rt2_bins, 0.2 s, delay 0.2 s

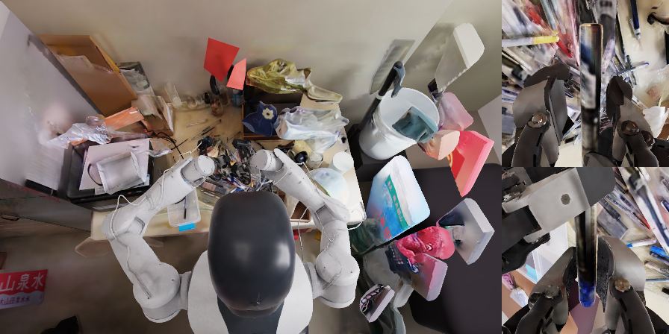R 452 53 160, 16 65 -74, 12 -76 -64, 15. L 510 69 155, 45 -43 -79, 14 -83 53, 29. Camera 55 -13 1265, 35 -2 -94, -7 -100 -1

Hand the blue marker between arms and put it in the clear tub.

0 128 129 129 128 128 128 255 128 128 128 128 128 128 255
